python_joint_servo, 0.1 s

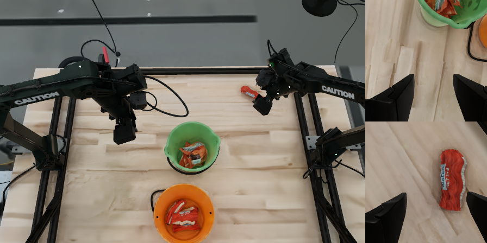R joints -53 77 40 -27 -9 -19, 223 -260 72, 24 38 -89, 84 -54 0, 59. L joints 15 85 85 -75 9 3, 51 157 231, -9 -31 -95, -98 -16 14, 36. Camera -288 21 1040, 39 0 -92, -1 -100 0
right.servo_j([-0.929, 1.349, 0.696, -0.464, -0.149, -0.340])
right.gripper.move(0.059)
left.servo_j([0.262, 1.477, 1.486, -1.302, 0.149, 0.047])
left.gripper.move(0.036)

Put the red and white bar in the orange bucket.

right.servo_j([-0.978, 1.372, 0.668, -0.412, -0.175, -0.361])
